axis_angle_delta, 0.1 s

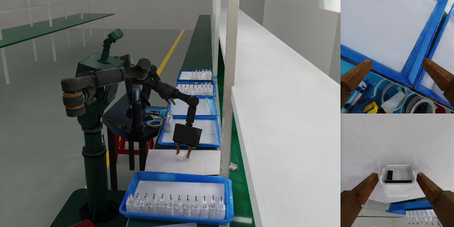R 484 -228 26, -17 -31 -94, 87 -50 1, 55. L 356 431 81, 50 3 -86, 51 -82 27, 72. Camera 591 -1836 836, -10 93 -34, 99 11 0

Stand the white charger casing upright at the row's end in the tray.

right position: 0.1 0.4 -0.3; rotation: -0.85 0.53 0.02 6.6; gripper: 5.6
left position: 0.0 0.0 0.0; rotation: 0.96 0.20 0.21 0.1
